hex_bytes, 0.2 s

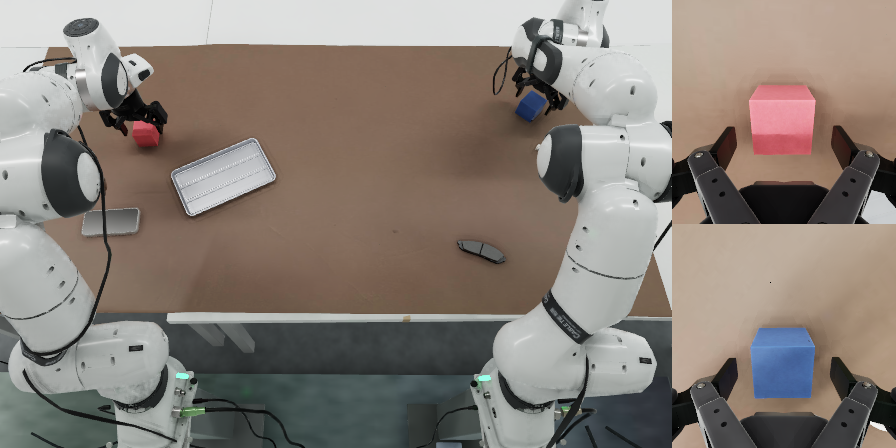R 514 1056 848, 1 100 -3, 72 -2 -70, 88. L -507 1052 760, 0 100 -1, 100 0 5, 88. Camera 1092, -1 90 43, 100 1 0

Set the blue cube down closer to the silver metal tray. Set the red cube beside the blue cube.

7F98017F380F7F67FE74E7FF8007F37FA7FE80D74E
